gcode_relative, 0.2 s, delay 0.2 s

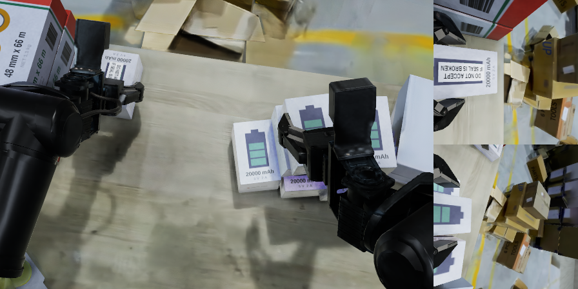R 439 -97 199, 74 23 -64, 29 -96 0, 84. L 503 260 41, 56 1 -83, 0 -100 -1, 85. Camera 156 5 899, 29 5 -95, 17 -99 0

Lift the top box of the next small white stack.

T1 G91 G1 X2.0 Y0.7 Z-2.5 A0.0 B0.0 C0.0 S84.3
T2 G91 G1 X-0.8 Y0.1 Z3.2 A0.0 B0.0 C0.0 S86.3
